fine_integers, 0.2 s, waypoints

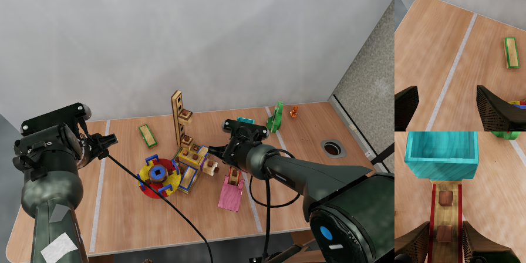R 299 -122 67, 45 -18 -87, -36 -93 1, 31. L 264 268 201, 49 21 -85, 40 -92 0, 63. Camera -31 33 657, 59 -6 -80, -10 -100 0
29916,-12220,6666,28966,-5415,7502,3128,26437,26825,20068,-28525,-5985,-8181,6300

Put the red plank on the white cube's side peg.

30439,-9220,11857,28313,-6949,7698,36,26439,26838,20081,-28517,-5995,-8189,6108
